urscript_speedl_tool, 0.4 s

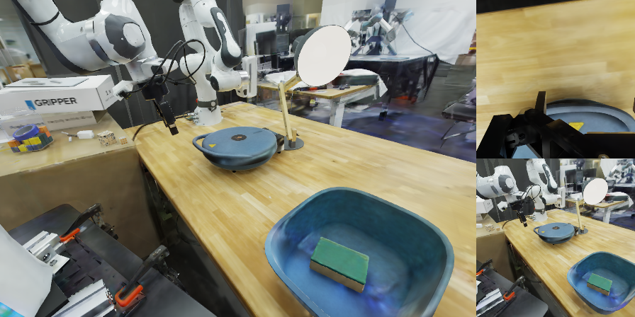R -230 235 643, 16 99 7, -48 1 88, 87. Camera 423, -3 48 88, 100 6 0

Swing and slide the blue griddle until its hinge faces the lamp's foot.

halt
